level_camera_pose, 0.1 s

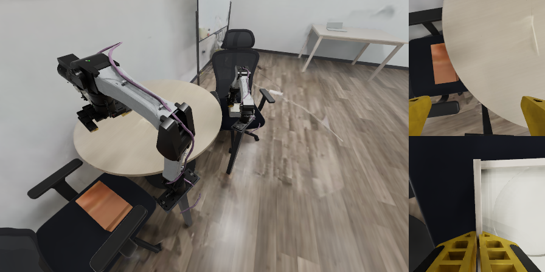R 284 874 1230, 0 98 22, 100 0 -4, 2. L -348 356 403, -38 88 29, 62 2 78, 94. Camera 660, 1 74 68, 100 -2 0
R571719558500598522600500496002 L413589351462588529562502578094

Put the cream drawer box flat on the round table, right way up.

R571706556501598521600500496000
